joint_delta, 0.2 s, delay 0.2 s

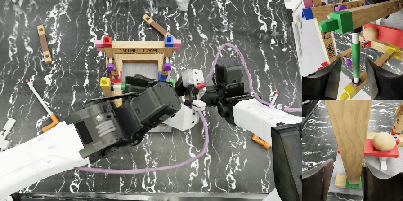R joints 15 106 49 14 -82 -41, 296 -59 111, -14 99 -9, 99 14 -3, 47. L joints -59 96 87 -41 -28 46, 299 -2 229, 69 -24 -68, -71 -1 -71, 40. Camera 61 -27 803, 34 0 -94, 4 -100 2

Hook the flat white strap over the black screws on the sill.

R441511555262504299499 L480477514450485479501
